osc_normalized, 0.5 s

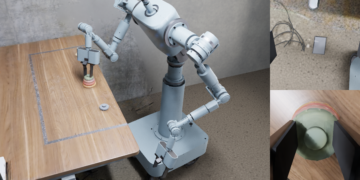R 517 -237 88, 16 12 -98, 60 -80 0, 38. L 352 409 -324, 32 1 -95, -1 -100 -1, 88. Base. Camera 1066 1321 1154, -41 -69 -59, -86 51 0

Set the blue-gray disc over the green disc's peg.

[0.005, 0.047, 0.096, 0.004, -0.006, -0.007, 0.13, 0.000, 0.000, 0.000, 0.000, 0.000, 0.000, -0.99, 0.000, 0.000, 0.000]
